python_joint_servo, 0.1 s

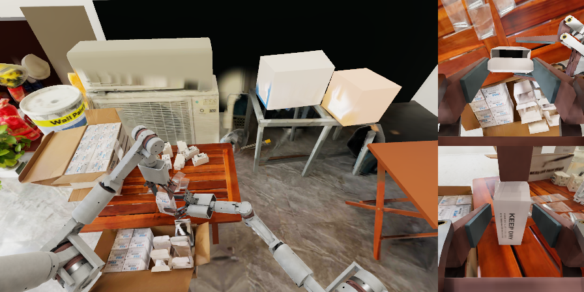R joints 122 -99 -123 -43 87 42 -89, 551 194 62, 26 90 -34, 96 -28 0, 56. L joints -114 -91 128 -97 -16 116 -28, 556 213 113, 0 -2 -100, -26 -97 2, 56. Torso joints 420. Base. Camera 115 0 818, 71 0 -70, 0 -100 0
right.servo_j([2.134, -1.732, -2.148, -0.753, 1.512, 0.731, -1.562])
right.gripper.move(0.056)
left.servo_j([-1.997, -1.595, 2.235, -1.696, -0.281, 2.022, -0.491])
left.gripper.move(0.056)
torso.move(0.420)
base.move(0.000, 0.000, 0.000)

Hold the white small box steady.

right.servo_j([2.134, -1.733, -2.149, -0.757, 1.510, 0.728, -1.560])
right.gripper.move(0.049)
left.gripper.move(0.054)
